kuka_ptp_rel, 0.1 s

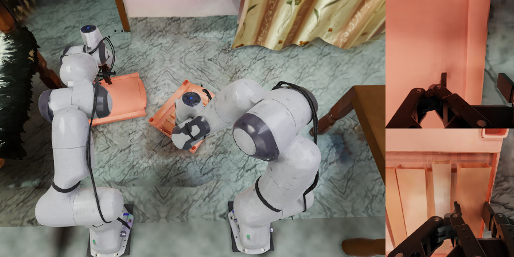R joints 13 13 22 -146 -2 168 -19, 389 2 60, 9 15 -98, -81 59 2, 32. L joints 2 55 7 -69 -5 125 87, 752 401 38, -1 3 -100, 98 20 0, 70. Camera -129 -30 1114, 46 -3 -89, -3 -100 2

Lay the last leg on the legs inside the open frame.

R: PTP_REL {A1 -0.09, A2 0.00, A3 0.06, A4 -0.01, A5 -0.12, A6 0.00, A7 0.09}
R: GRIP(0.3)
